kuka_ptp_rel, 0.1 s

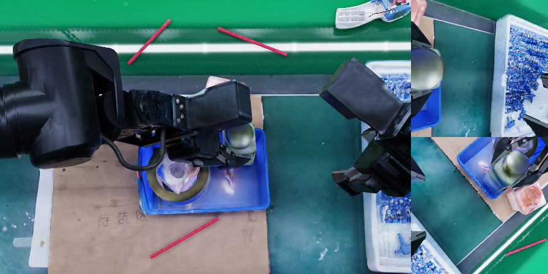R joints -74 -65 81 -132 -123 68 -44, 291 -169 179, 16 22 -96, 78 -63 -2, 62. L joints -75 46 -101 -122 61 38 -9, 332 -11 119, 4 -65 -76, -100 -5 -1, 48. Camera 157 4 844, 24 5 -97, 1 -100 -4

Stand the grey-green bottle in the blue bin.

R: GRIP(62.6)
L: PTP_REL {A1 0.53, A2 -0.37, A3 -0.27, A4 0.76, A5 -0.61, A6 -0.61, A7 -0.02}
L: GRIP(34.2)
